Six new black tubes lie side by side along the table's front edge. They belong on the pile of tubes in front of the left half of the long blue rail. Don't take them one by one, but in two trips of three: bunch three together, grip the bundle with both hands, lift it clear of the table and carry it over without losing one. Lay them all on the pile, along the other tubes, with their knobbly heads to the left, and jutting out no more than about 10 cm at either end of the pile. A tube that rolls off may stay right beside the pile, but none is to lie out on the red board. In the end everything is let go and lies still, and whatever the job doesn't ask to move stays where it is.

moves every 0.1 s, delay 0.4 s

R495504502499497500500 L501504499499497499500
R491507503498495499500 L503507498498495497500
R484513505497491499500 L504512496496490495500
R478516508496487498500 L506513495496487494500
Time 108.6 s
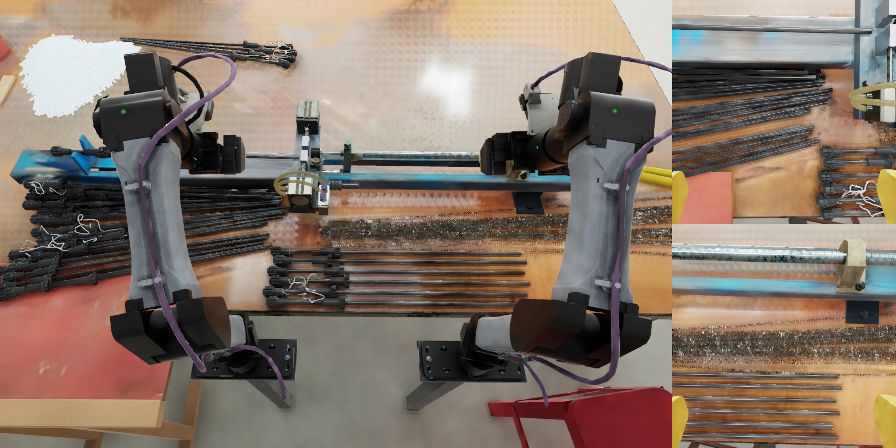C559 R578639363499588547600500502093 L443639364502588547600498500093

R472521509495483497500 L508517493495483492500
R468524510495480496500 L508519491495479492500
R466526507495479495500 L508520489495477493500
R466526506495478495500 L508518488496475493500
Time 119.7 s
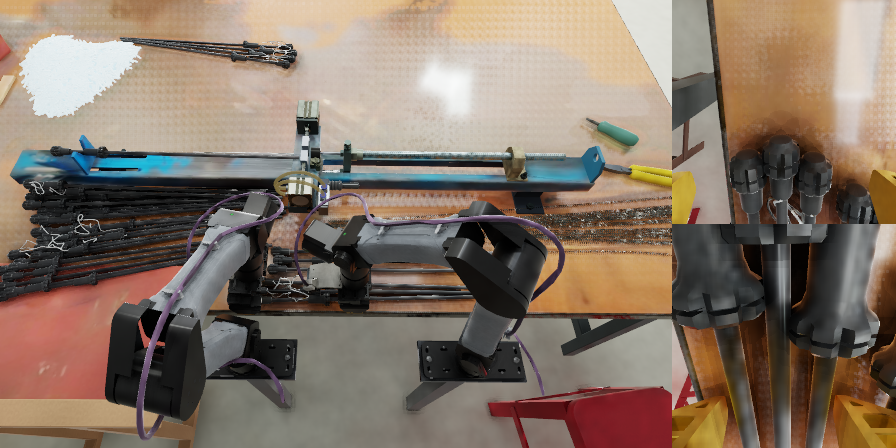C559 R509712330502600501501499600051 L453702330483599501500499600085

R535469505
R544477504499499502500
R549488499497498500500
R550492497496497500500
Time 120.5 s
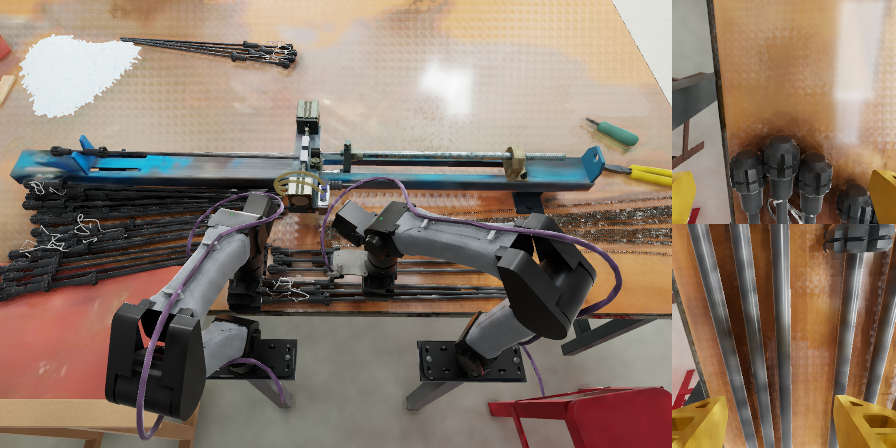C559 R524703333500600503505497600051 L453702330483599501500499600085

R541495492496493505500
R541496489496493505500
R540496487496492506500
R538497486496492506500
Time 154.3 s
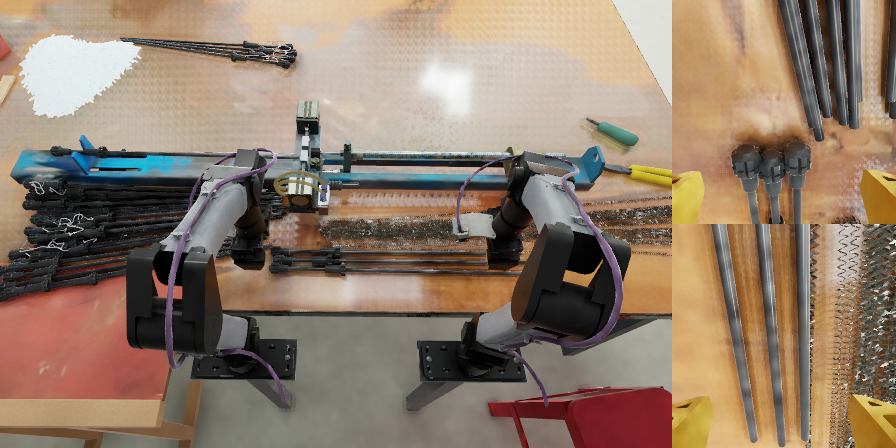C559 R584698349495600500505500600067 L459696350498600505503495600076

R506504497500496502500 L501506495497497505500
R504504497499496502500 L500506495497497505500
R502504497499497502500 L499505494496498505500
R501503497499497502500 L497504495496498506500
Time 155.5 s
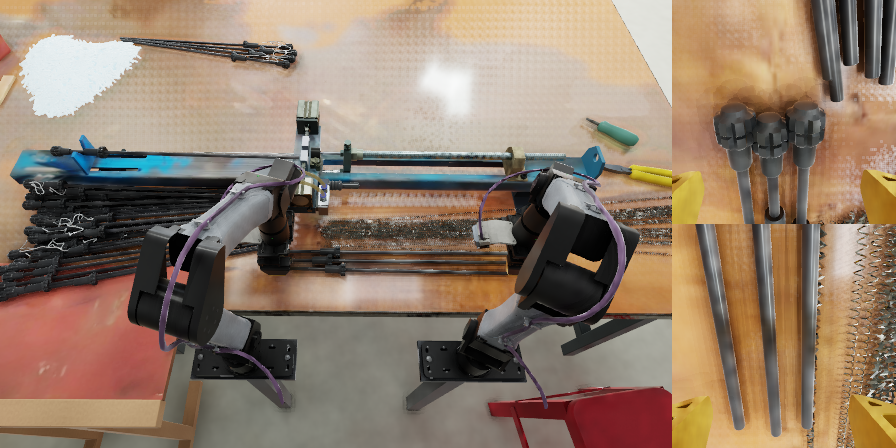C559 R594704349495600500502500600067 L469701350498600505501495600076

R495498496499498502500 L491501494496499506500
R495498496499498502500 L491501494496499506500
R495498496499499502500 L491501494496499506500
R495498495498499502500 L491500494496499506500
R495498495498499502500 L492500494497500505500
R495498495498499502500 L493498494497500504500
R495498495498499502500 L494498494497500503500
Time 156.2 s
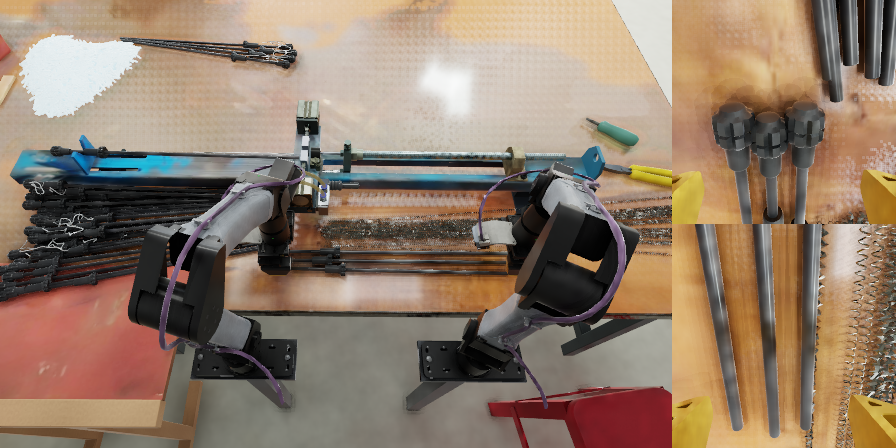C559 R594704349495600500502500600067 L468702350498600504500496600076

R495498495498499502500 L495498494497500503500
R495498495498499502500 L495498494497500503500
R495498495498499502500 L495498494497500503500
R495498496498499502500 L495498494497500503500
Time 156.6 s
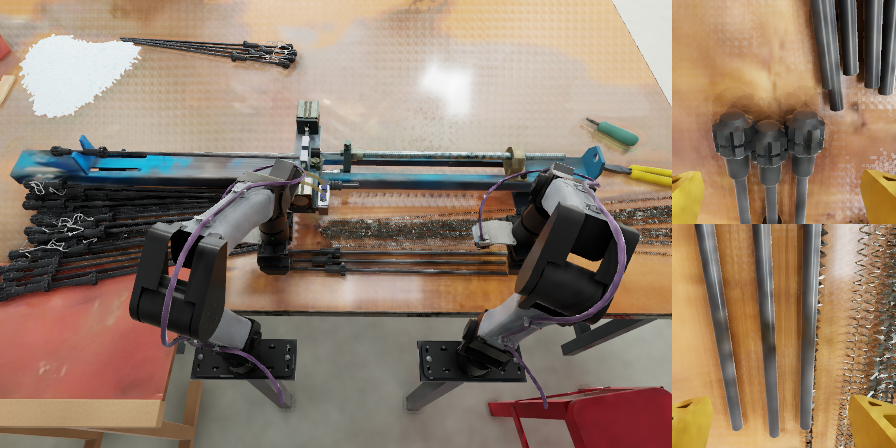C559 R594704349495600500502500600067 L468702350496600504500496600076

R496498497 L495498494497500503500
R497498498 L496498494497500502500
R498498500 L498498496
R498498500 L499498498
R498498500
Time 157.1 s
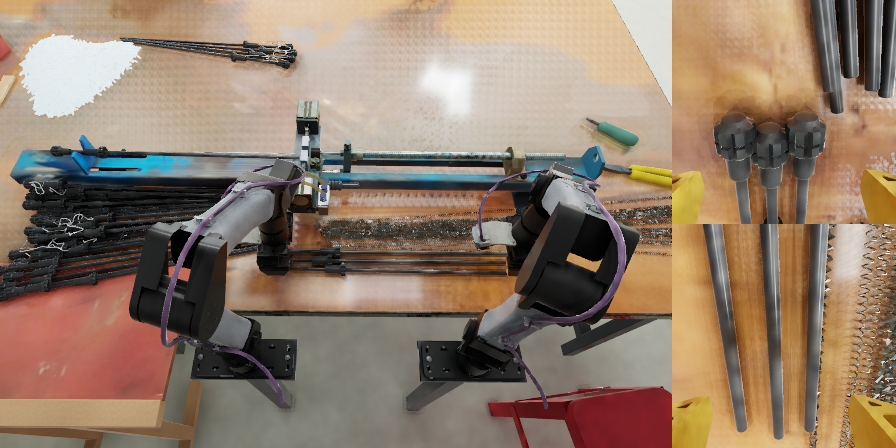C559 R594704349495600499502501600067 L467702350495600504500496600076

R498498500
R498498501 L500498501
R498498501 L500498501
R498498501 L500498501
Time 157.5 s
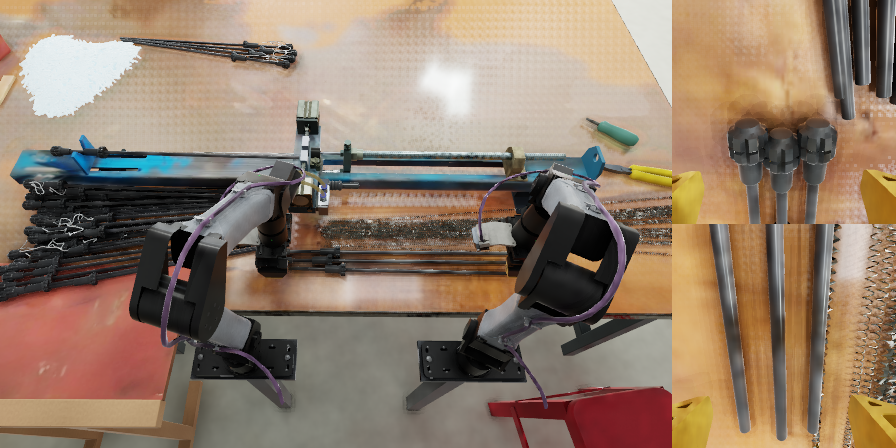C559 R593704348494600498501502600067 L466702348493600501500499600076

R498498501 L500498502
R498498501 L500498502
R499498501 L500498502
R499498501 L500498502
R500498501 L500498502
R500498502 L500498502
R500498502 L500498502
R500503501501499500506 L502502503501500500507
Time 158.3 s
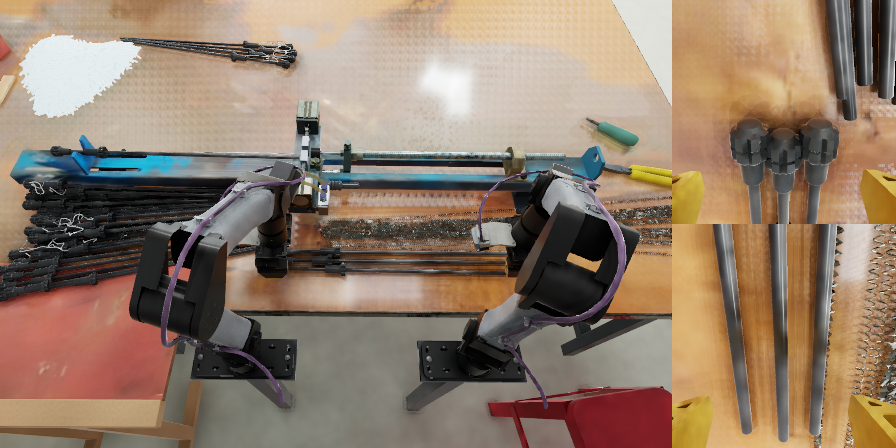C559 R593704348494600498501502600067 L466702348493600501500499600076

R500507500501500500506 L503506503501500500507
R500513500 L504511503
R500518501 L504513503
R501517504 L504513504
R503516506503500499500 L502514502
R503514507504500499500 L502515501
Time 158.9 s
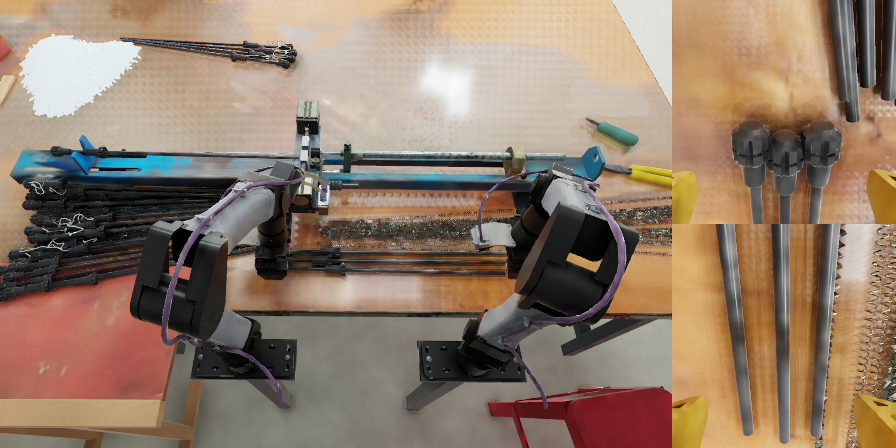C559 R592705347493600497501503600072 L466703348493600499500501600083

R503514507504500499500 L502515500
R503512506503500499500 L502513500
R503512506503500499500 L502513500
R503512506503500499500 L502513500
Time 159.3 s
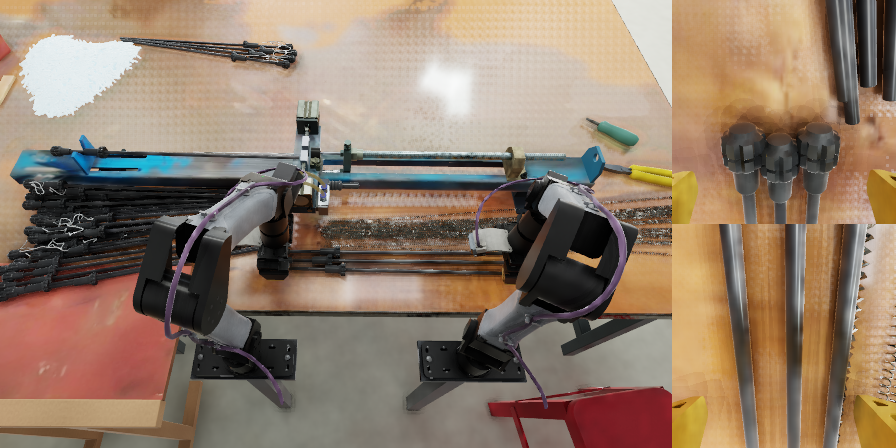C559 R592708346493600496501504600072 L467705349493600500500500600083

R503512505 L502512500
R503509505 L502510500
R503509505 L502508500
R503509505 L501508500
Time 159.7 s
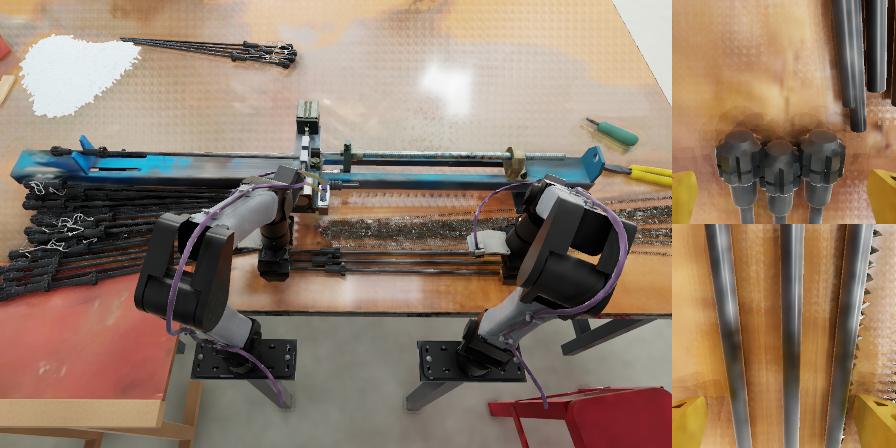C559 R592711346492600497501503600072 L467707349493600500500500600083

R503509505 L501508499
R503509505 L501506499
R503509505 L501504500
R503509505 L501504500
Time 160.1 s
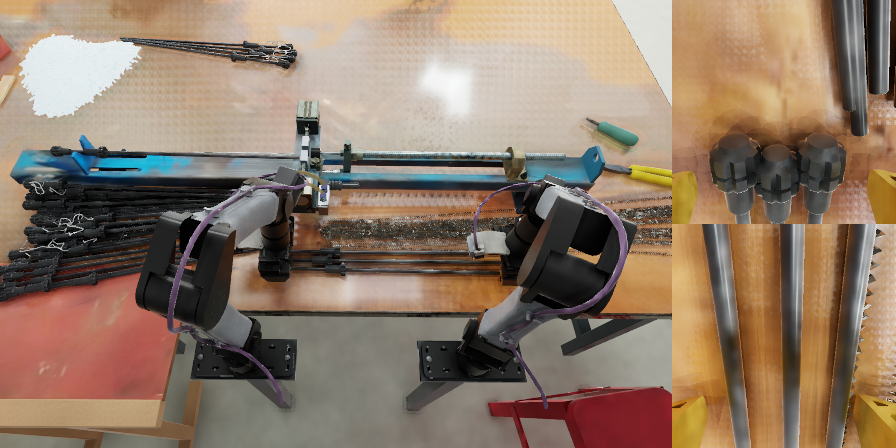C559 R592711346492600497501503600072 L467708349493600501500499600083

R503509505 L501504499
R503509505 L501504499
R503509505 L501504499
R503509505 L501504499
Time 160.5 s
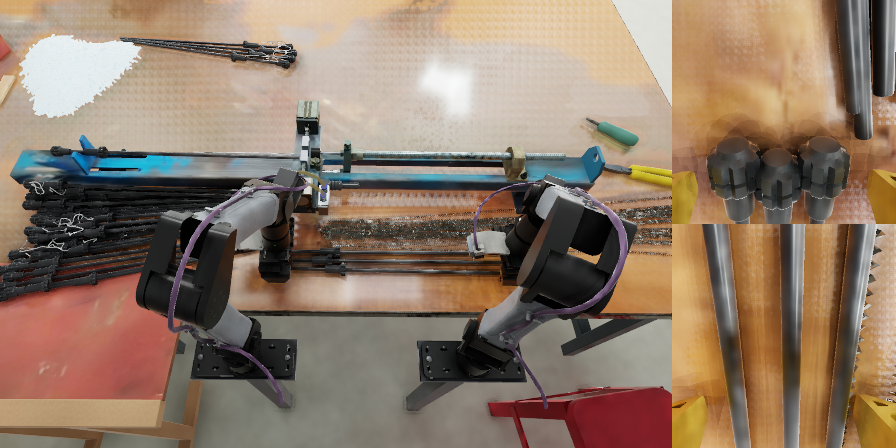C559 R592711346492600497501503600072 L467709349493600501500499600083

R503509505 L501504499
R503509505 L501503499
R503509505
R503509505
R503509505
R503509505
R503509505
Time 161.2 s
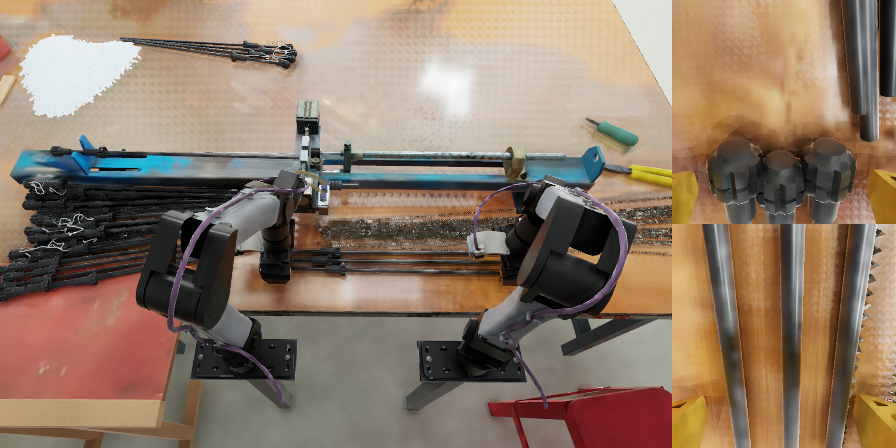C559 R592711346492600497501503600072 L467709349493600501500499600083

R503509505503500499495 L500500500500500500495
R503509505503500499495 L500500500500500500495
R503509504502500499494 L500500500500500500494
R503509503501500499494 L500500500500500500494
R503509502501500499494 L500500500500500500494
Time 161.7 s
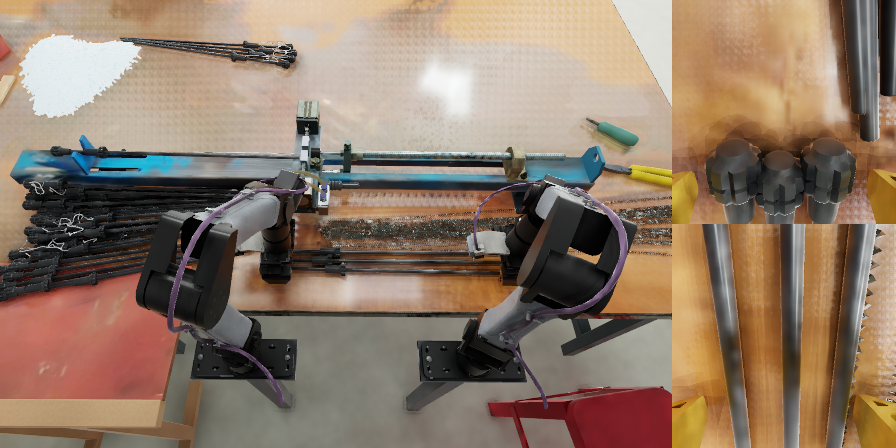C559 R592711347492600497500503600072 L467710349493600501500499600082

R503509501501500499494 L499500500500500500494
R502509500500501499494 L499500500500500500494
R502508499500501499494 L500500500500500500494
R502508498499501499494 L500500500500500500494
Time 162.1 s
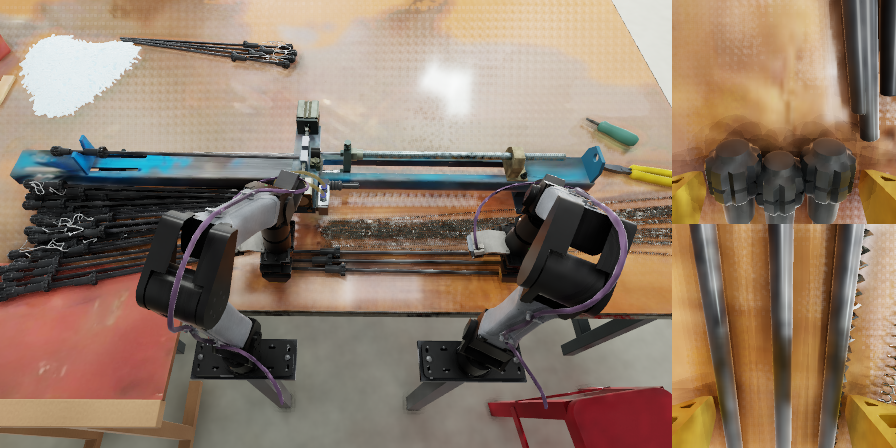C559 R592711348492600499500501600063 L467710349493600501500498600073

R502508497499501498494 L500500500500500500494
R502508497499501499494 L500500500500500500494
R502508497499501499494 L500500500500500500494
R502508497499501498494 L500500500500500500494
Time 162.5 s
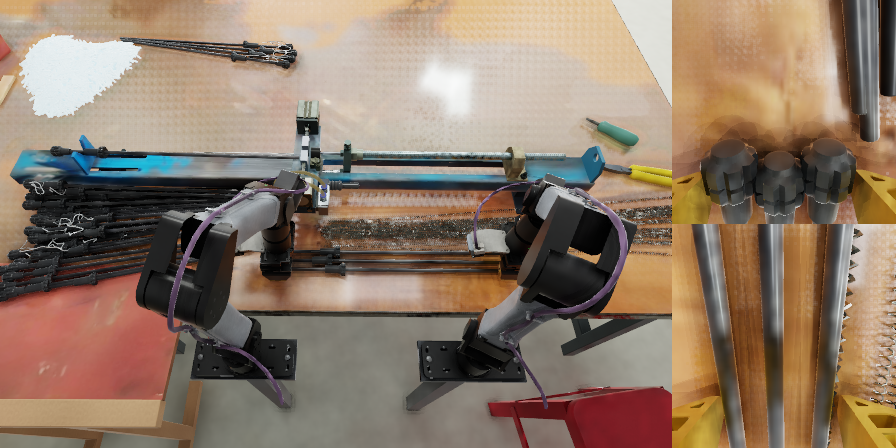C559 R592711348492600500500500600053 L467710349493600502500498600063

R502508498499501498494 L500500500500500500494
R503508498499501498494 L500500500500500500495
R503508498499501498495 L499500500500500500495
R503508497 L500500500500500500507
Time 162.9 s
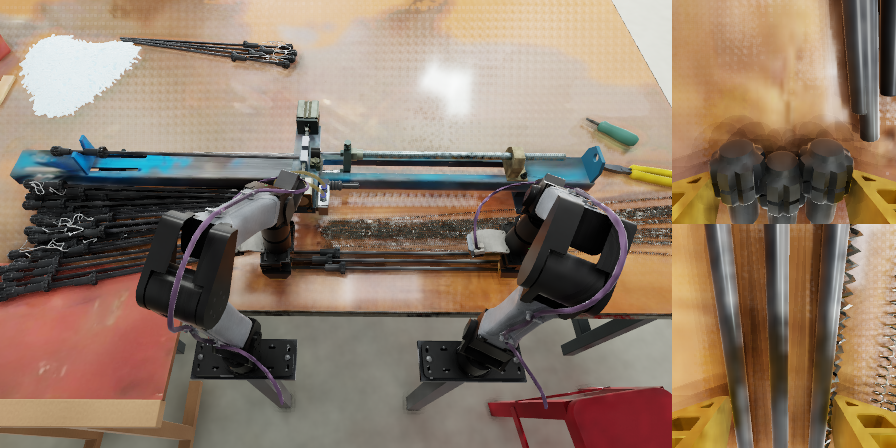C559 R592711348492600500500500600046 L467710349493600502500498600058

R503508498
R503508498
R503508498
R503508498 L499502500
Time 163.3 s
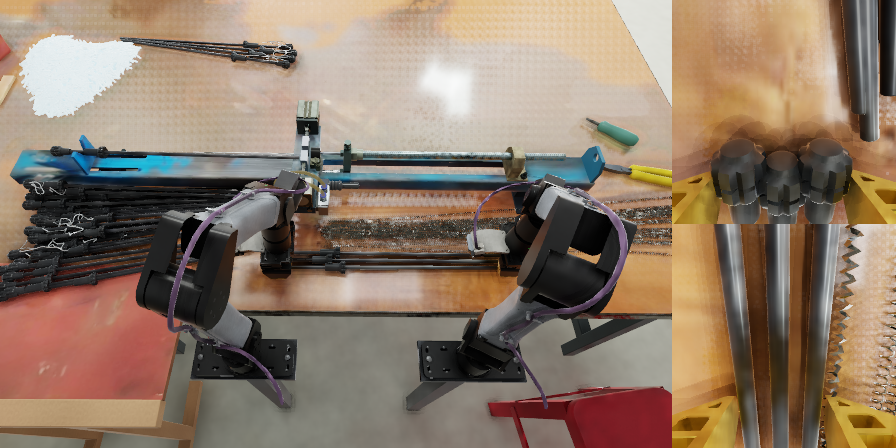C559 R592711348492600500500500600039 L467710349493600502500498600057

R503508498 L500504500
R503507498 L499506500
R503507498 L499509500
R503507498 L499511500
R503506498 L499513499
R503506498 L499515499
R503506498 L499516498
R503506498 L499515497
R503506498 L498514495497500500500
R503506498 L498514494496500500500
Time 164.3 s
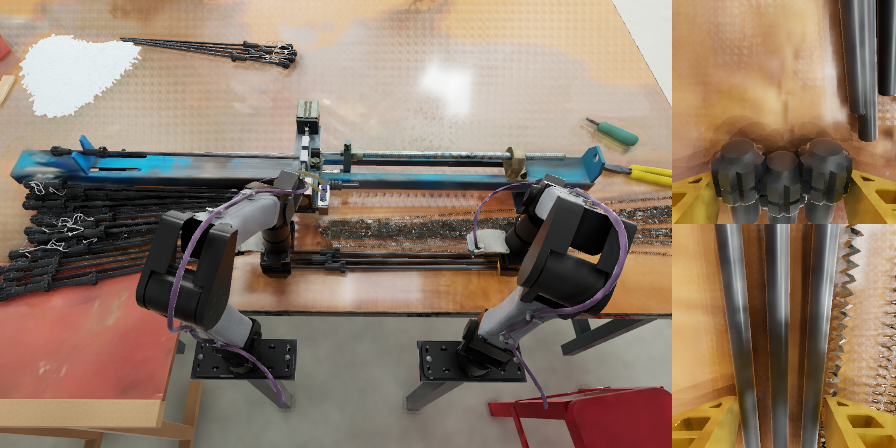C559 R592712348492600500500500600039 L467710349493600502500497600057

R503506498 L498514493495500500500
R503506498 L498513493495500500500
R503506498 L498513493495500500500
R503506498 L498513493495500500500
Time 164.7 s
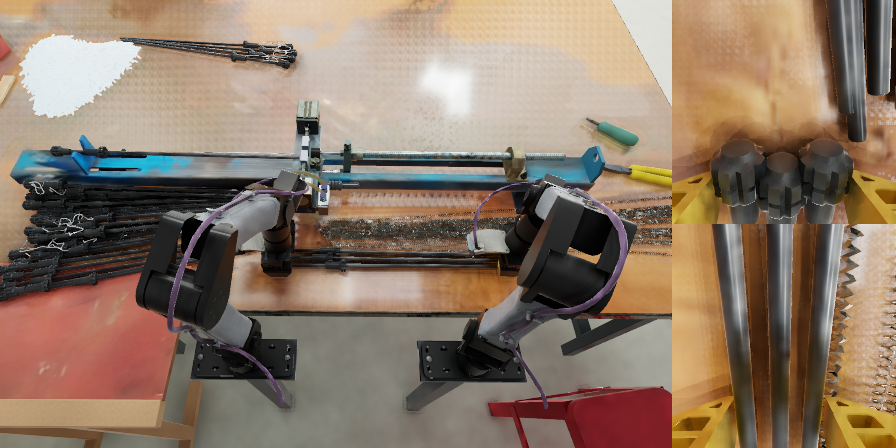C559 R592711348492600500500500600039 L467710350493600505500495600057

R503506498 L498513493495500500500
R503506498 L499513492495500500500
R503506498 L499511493496500500500
R503506498 L499511493496500500500
R503506498 L499511493496500500500
R503506498 L499510492496500500500
R503506498 L498511492496500500500
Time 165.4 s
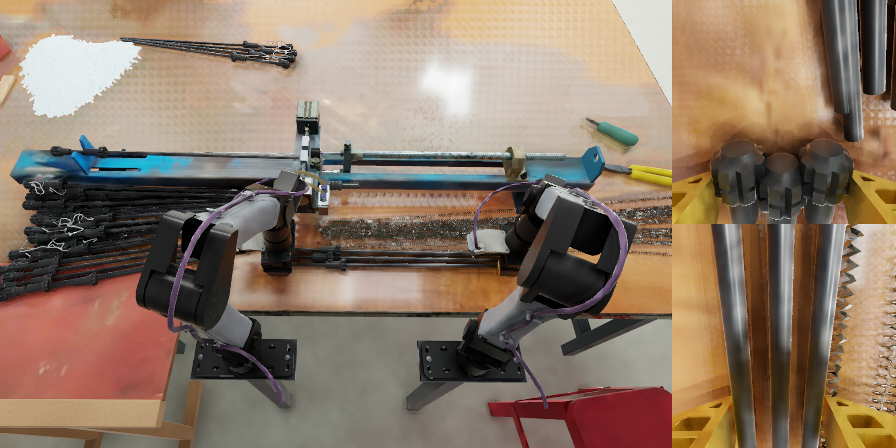C559 R592712348492600500500500600039 L467711351494600506500494600057

R503506498 L498511492496500500500
R503506498 L498511492495500500500
R503506498 L498511491495500500500
R503506498 L499510492495500500500
R503506498 L499510492496500500500
R503506498 L499510492496500500505
R503506498 L498510492496500500500
R503506498 L498511492495500500500
R503506498 L498511492495500500500
R503506498 L498511492495500500500
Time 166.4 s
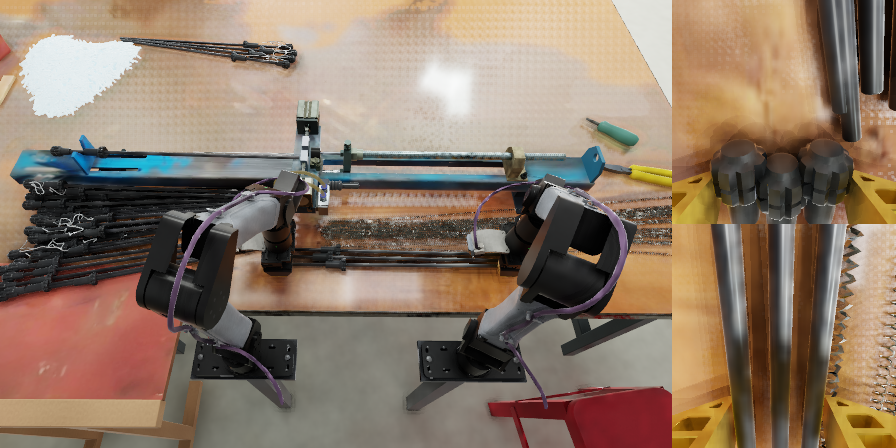C559 R592712348492600500500500600039 L468711351494600506500494600057

R503506498 L499510492496500500500
R503506498 L499510492496500500500
R503506498 L499510492496500500500
R503506498 L498511492495500500500
R503506498 L498511492495500500500
R503506498 L498511492495500500500
R503506498 L499510492496500500500
R503506498 L499510492496500500500
R503506498 L499510492495500500500
R503506498 L498511492495500500500
R503506498 L498510492495500500500
R503506498 L499510492495500500500
R503506498 L499510492496500500500
R503506498499501499495 L499510492495500500500
R503506498499501499495 L498510492495500500500
R503506498499501499495 L498510492496500500500
R503506498499501499495 L498510492495500500500
R503506498499501499495 L499510492495500500500
R503506498499501499495 L498511491495500500500
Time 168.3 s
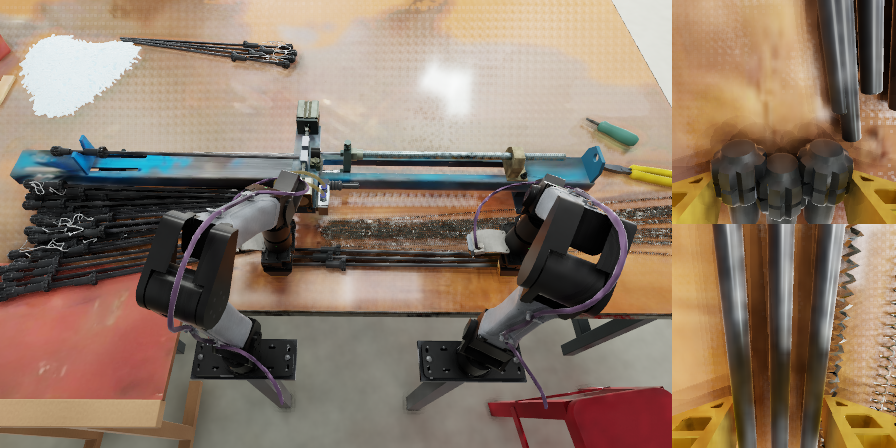C559 R592711348492600500500500600037 L468711351494600506500494600056

R503506498499501499495 L499510491495500500500
R503506498499501499495 L498510492495500500500
R503506498499501499495 L498510491495500500500
R503506498499501499495 L498510491495500500500
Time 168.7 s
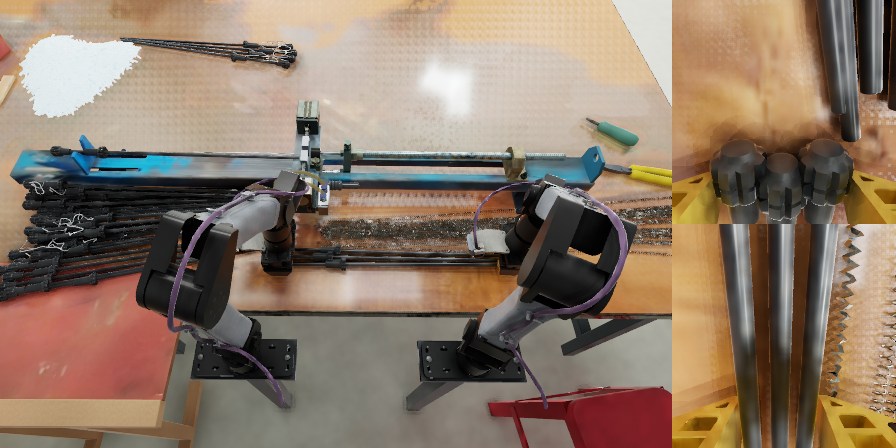C559 R592711348492600500500500600033 L468711351494600506500494600056

R503506498499501499495 L499510491495500500500
R502506498499500499509 L499510491495500500500
R503506498499501499495 L498510491495500500500
R503506498499501499495 L498510491495499500500
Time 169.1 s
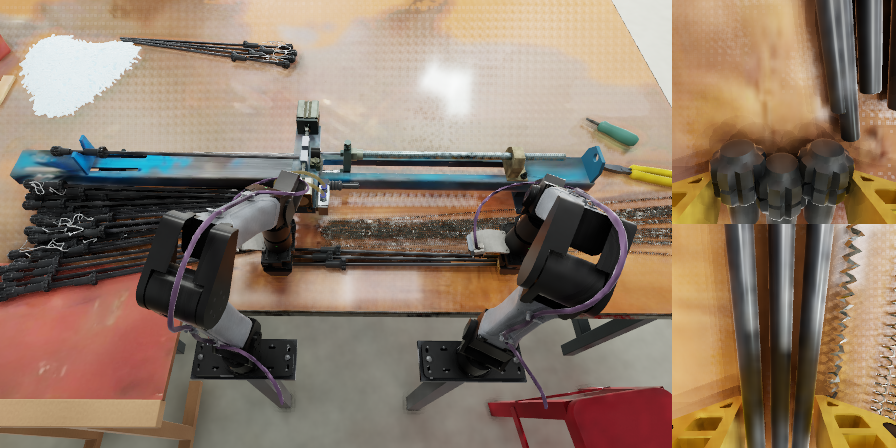C559 R592711348492600500500500600030 L468711351494600506501494600057

R502506498499501499495 L498510491495500500500
R502506498499500499495 L499510491495500500500
R502506498499501499495 L498510491495500500500
R503506498499501499495 L498510491495499500500
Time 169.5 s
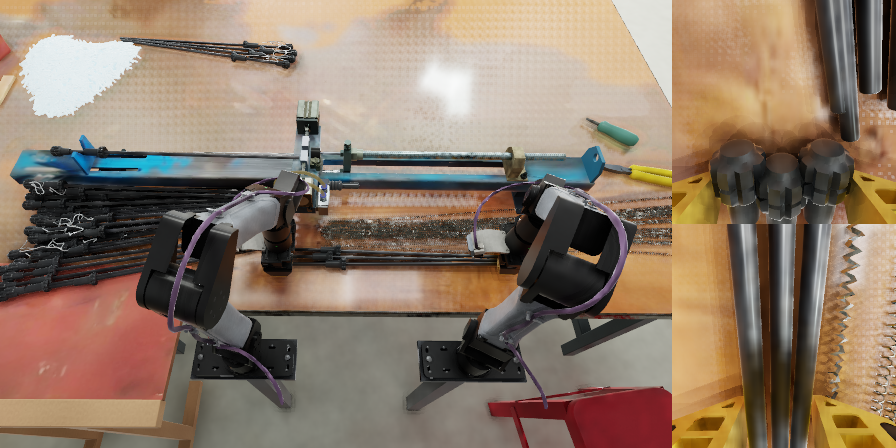C559 R592711348492600500500500600028 L468711351494600506501494600057

R503506498499501499509 L498510491495499500500
R503506498 L499510491495500500500
R502506498 L499510491495500500500
R503506498 L498510491495499500500
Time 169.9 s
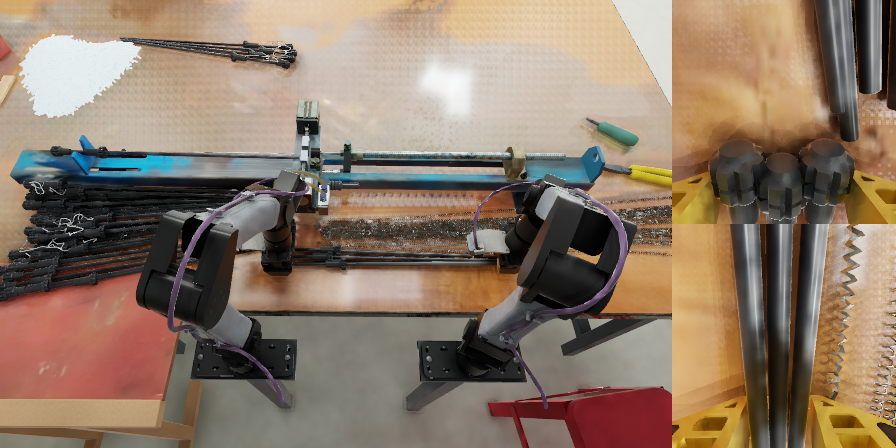C559 R592711348492600500500500600026 L468711351494600507501494600057

R503506498 L498510491495499500500
R503506498 L498510491495499500500
R503506498 L498510491495500500500
R502506498 L498510491495499500500
R502506498 L498510491495500500500
R503506498499501499514 L499510491495500500490
R503506498499501499512 L499510491495500500490
R502506496498500499506 L498510491495500500490
R501506493496500499500 L498510491495500500460
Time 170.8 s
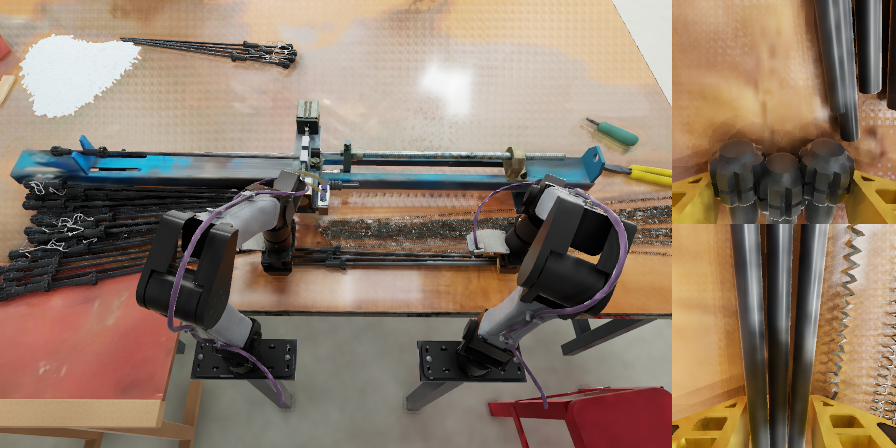C559 R592712348492600500500500600026 L468711351494600507501494600057

R502506493496501499500 L498510491495500500460
R501506493496501499500 L499510491495500500460
R501506493496501499500 L498510491495500500490
R501506493496500499500 L498510491495500500490
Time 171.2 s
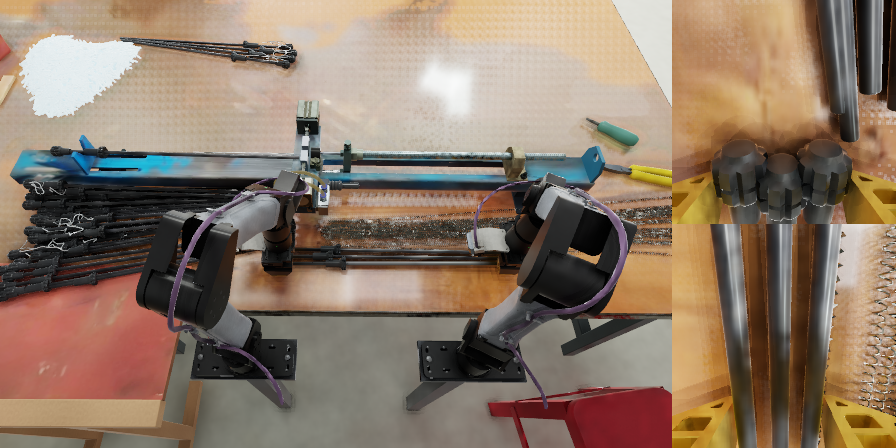C559 R592711350492600503500497600038 L468711351494600507500493600055

R501506493496500499500 L498510491495500500490
R501506493496501499500 L499510491495500500490
R502506493496501499500 L499510491495500500490
R501506493496500499500 L499510491495500500490
R501506493496500499500 L498510491495500500490
R501506493496501499500 L498510491495500500490
R501506493496500499500 L499510491495500500490
R501506493496500499500 L499510491495501500490
R502506493496500499500 L499510491495501500490
R502506493496500499500 L499510491495500500490
R501506493496501499500 L499510491495500500490
R501506493496501499495 L499510491495500500490
R501506493496500499495 L498510491495500500490
R501506493496500499495 L499510491495500500490
R501506493497500499495 L499510491495500500490
R501506494497500499495 L499510490495500500490
R501506494497500499495 L498510491495500500490
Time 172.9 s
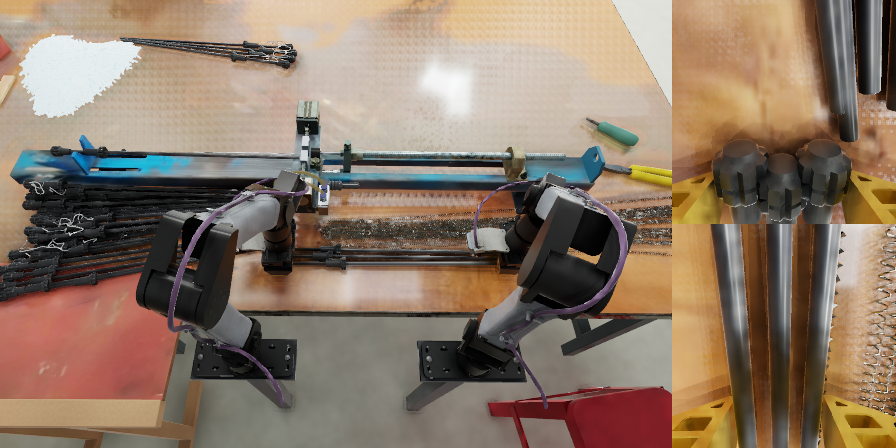C559 R592711350492600502500498600036 L468711351494600507500493600054

R501506494497500499509 L498510491495500500490
R502506495 L499510490495500500490
R501506495 L499510490495500500490
R501506495 L499510490495500500490
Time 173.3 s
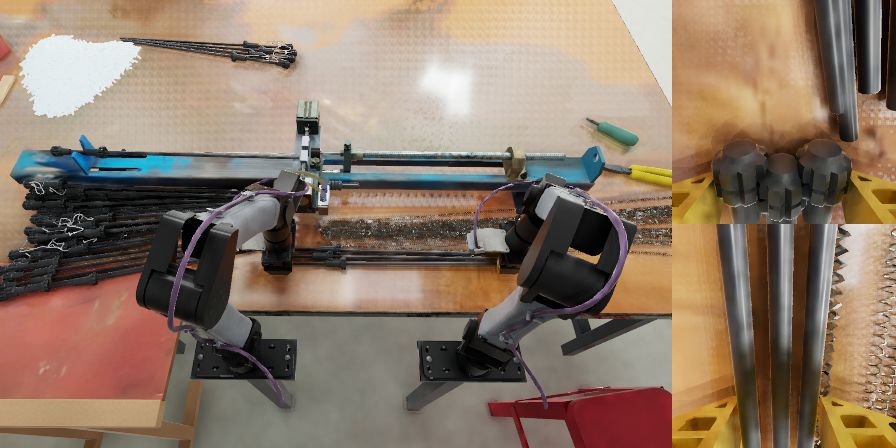C559 R592711349492600502500498600034 L468711351494600507500493600054

R501506495497500499500 L498510491495500500490
R502506495497500499500 L498510491495500500490
R502506494497500499500 L498510491495500500490
R501506495497500499500 L499510490495500500490
R501506495497500499500 L499510490495500500490
R502506495497500499500 L499510491495500500490
R501506494497500499500 L498510491495500500490
R501506495497500499500 L498510490495500500490
R501506495497500499500 L499510490495500500490
R502497494497500499500 L499497490495500500490
R502488495497500499500 L499485491495500500490
R500478495497500499500 L497476490495500500490
R499469495497500499500 L496468490494500501490
R500464498 L496464493496500500490
R500462502 L495462498
R499467502502501498500 L494466498
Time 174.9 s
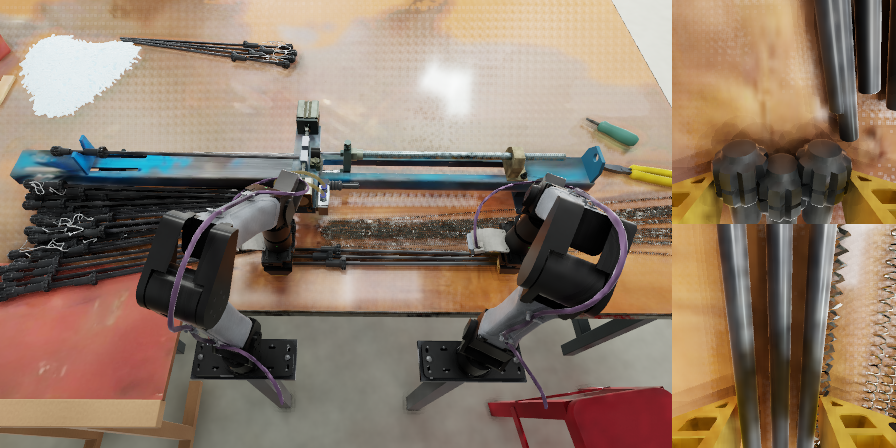C559 R592711348492600500500500600034 L468710351494600505500495600054

R499471501502501498500 L494469498
R499477502503501498500 L494474499
R500479504503501498500 L495476501
R501480505504501498500 L496478502503500500490
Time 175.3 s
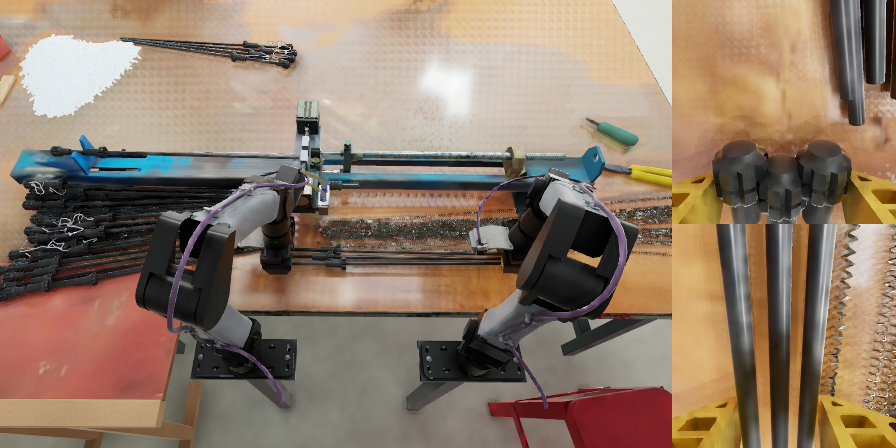C559 R592706347492600497500503600034 L468705349494600500500500600054

R501481506504501497500 L496478503503500500490
R502481506504501497500 L496478504504500500490
R502481506504501497500 L497478504504500500490
R502481506504501497500 L497478504504500500490
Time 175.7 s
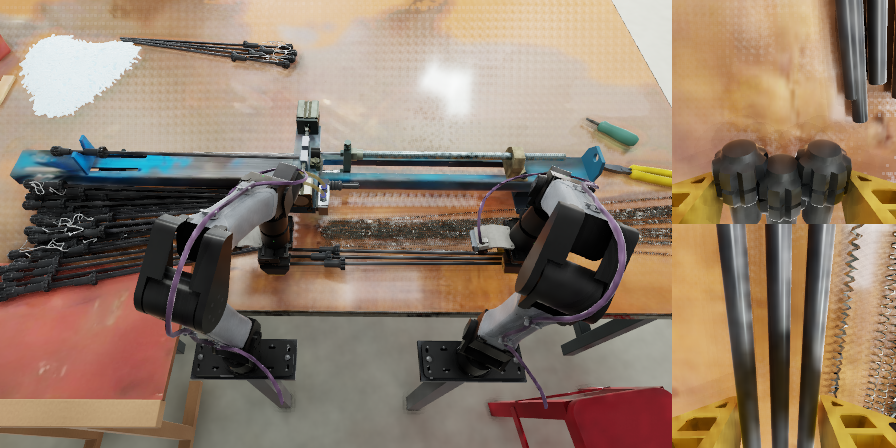C559 R591705346491600496500504600034 L467704348494600498500502600054

R502481507504501497500 L497478504504500500490
R502481507504501497500 L497478504504500500490
R501483506504501498500 L496479504504500501490
R501487505503501498500 L495479504504500501490
R501488505503501498500 L496481504504500501490
R502489506503501498500 L497484504504501501490
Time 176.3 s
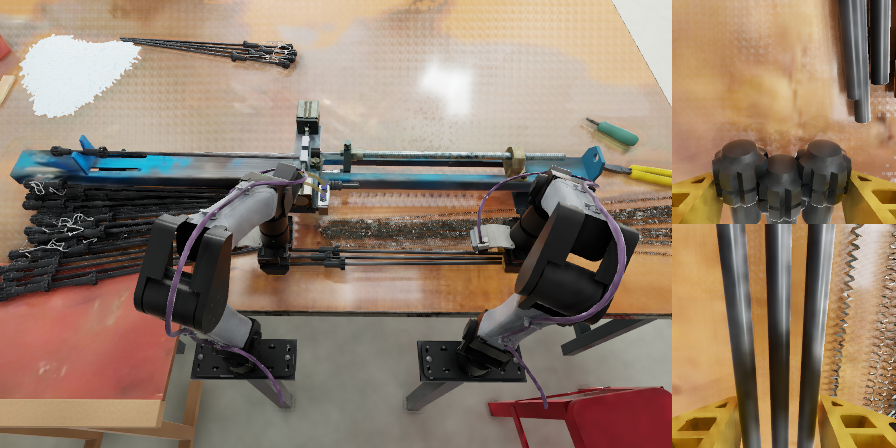C559 R592704346492600496500504600034 L467704348494600498500502600054

R502489506503501498500 L497484505504501500490
R502489506503501498500 L497484505504501500490
R502489506503501498500 L497484505504501500490
R502489506503501498500 L497484505504501500490
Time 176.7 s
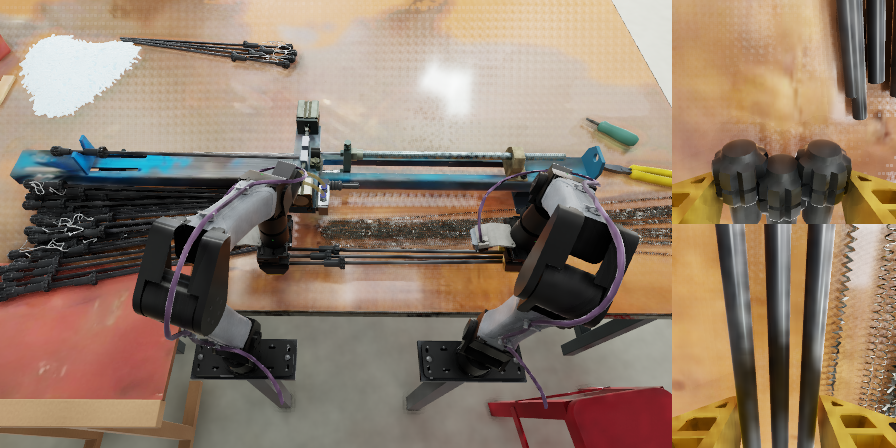C559 R591703346492600496500504600034 L467703348494600498500502600054

R502489506503501498500 L497484505504501500490
R503491505503501498500 L498487505504501500490
R503495503 L498490503
R503498502 L498492502
R503499502 L498492502
R503499502 L498492502
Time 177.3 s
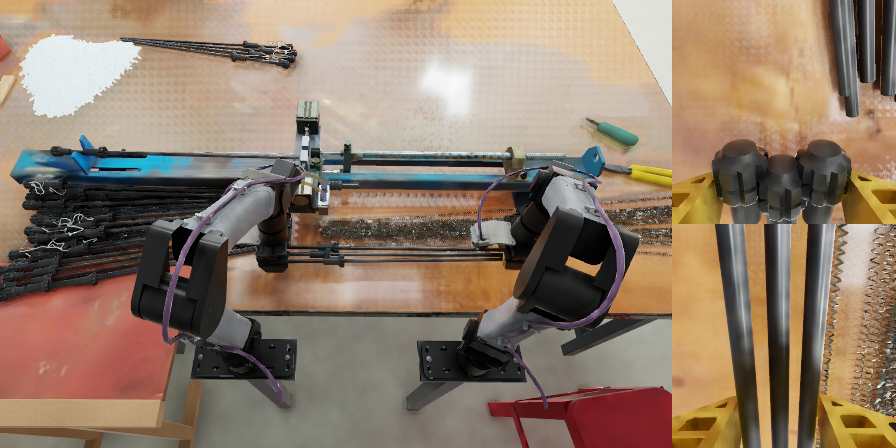C559 R591701347492600497500503600034 L467701348494600499500501600054

R503499502 L498492502
R502499502 L498492502
R502498502 L498492502
R502499502 L498492502
R503499502 L498494502
R503499502 L499497501
R503500502
R503500503
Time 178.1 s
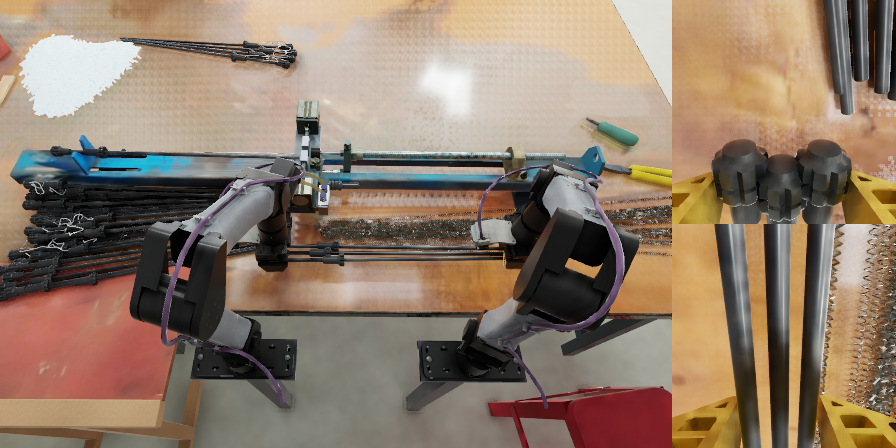C559 R591700347492600498500502600034 L466700349493600500500499600054

R503500503
R503500503
R504499503
R504500503
R504500503
R503500502
R503500503
R493499503 L490498501
R483497504 L480496501
R471496505502500498500 L468495500
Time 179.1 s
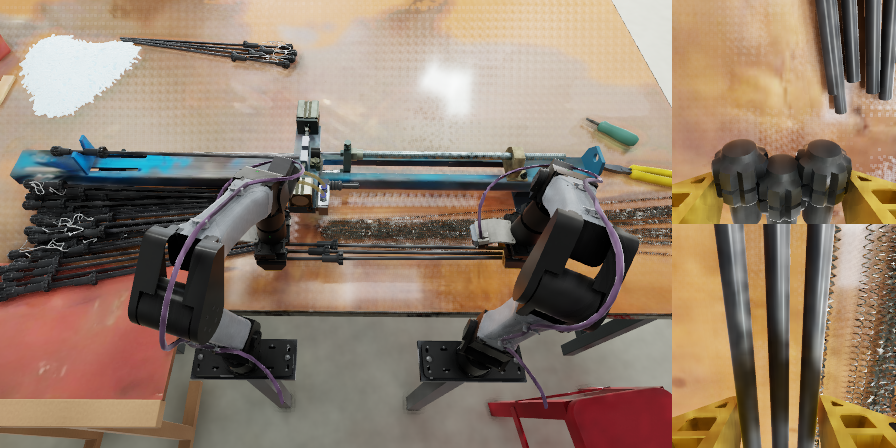C559 R590700347491600498501502600034 L466699349493600501500499600054

R465497502502500499500 L461495499500500500490
R472501498 L469498497
R471504495500502499500 L468501496500501501490
R468506495501502499500 L466502498501501501490
R462506496502502499500 L458502498502501501490
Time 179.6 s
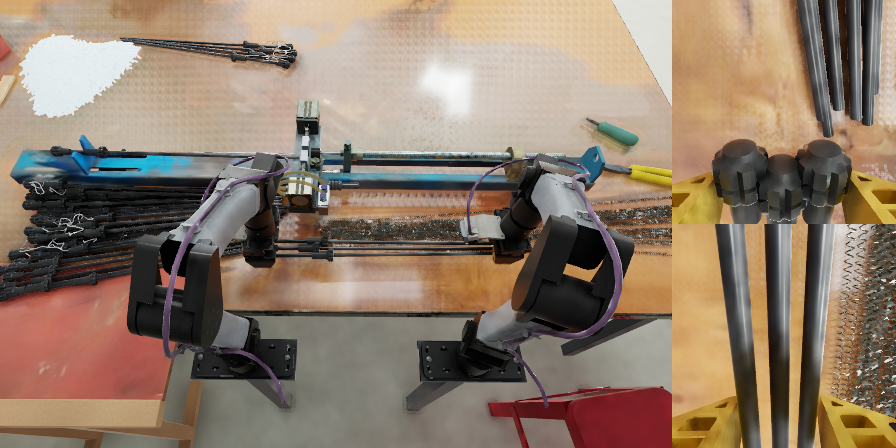C559 R581697350492600501498499600034 L457697350494600504499496600054

R475506498501502499500 L471504499
R475507500502503499500 L472505501504501500490
R471508500504503499500 L469506503505501500490
R463508501506502498500 L460506504507501500490
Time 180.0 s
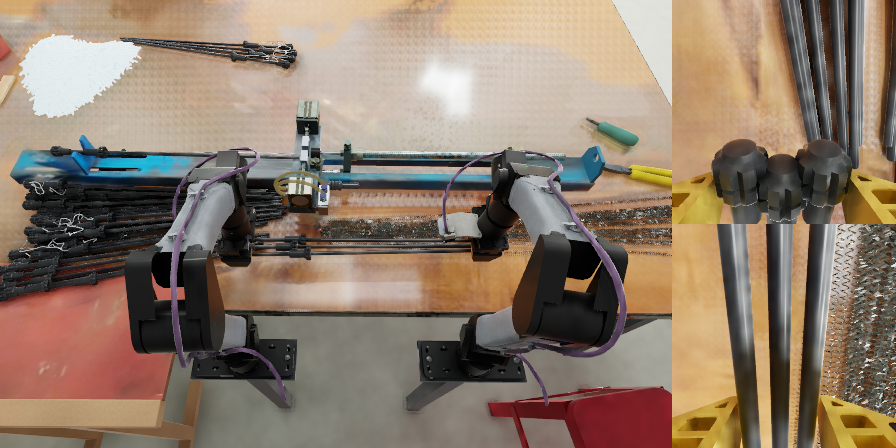C559 R569696350491600503497496600034 L445695349493600504498496600054

R476507502505503498500 L473507506507502499490
R476507504505504498500 L474507510509503499490
R472507504506504499500 L470507513511503499490
R464508505508503499500 L461507512512503499490
